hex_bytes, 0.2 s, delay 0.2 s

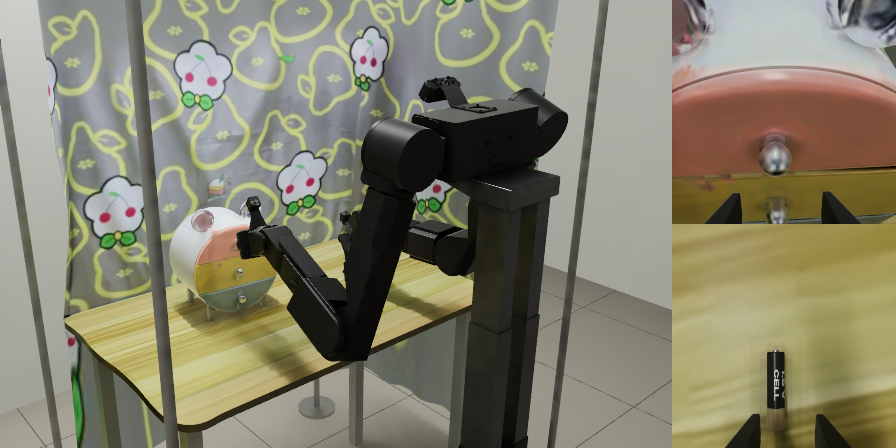R 46 828 1960, -20 89 41, 89 -1 46, 24. L -218 660 1670, -48 37 80, 86 0 52, 34. Camera 878, 0 34 94, 100 0 0

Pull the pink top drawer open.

7F1807800800800800BC8800800800800800800AA2
